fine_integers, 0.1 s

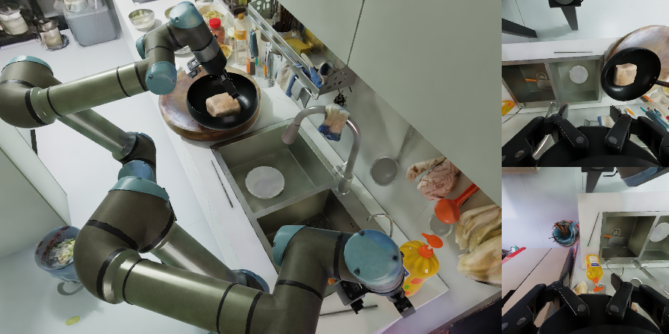R 359 -409 596, 44 -4 -90, 13 99 2, 87. L 394 333 598, 40 -3 -92, 17 98 5, 88. Camera -28 -479 1334, 32 53 -79, 85 -52 0
35898,-40883,59636,1822,26753,-118,8749,39392,33333,59796,2497,27207,147,8760

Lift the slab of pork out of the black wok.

35898,-40883,59636,1822,26753,-118,8749,42660,36139,56213,4219,28567,935,8760
